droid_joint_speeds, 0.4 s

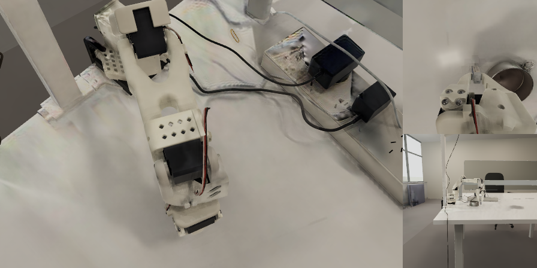R joints 30 43 -39 86 9, 235 -137 49, 2 -1 -100, -92 40 -3, 11. Camera 325 -225 530, -31 34 -89, 73 68 0

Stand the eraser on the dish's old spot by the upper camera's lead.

[0.48, -0.69, 1.13, -0.40, 0.27, 0.97]
